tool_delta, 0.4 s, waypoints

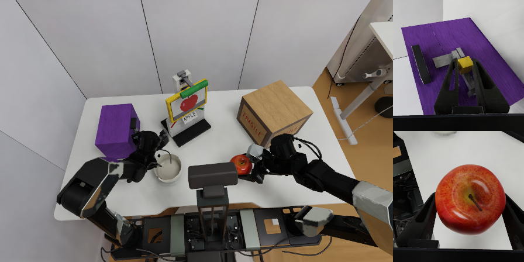R 145 696 273, -74 62 25, 33 2 94, 76. L -252 746 431, -39 43 82, 17 90 -39, 21. Camera 829, -2 86 52, 100 2 0

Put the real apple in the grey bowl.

R578459575545503464460 L500500500500500500479
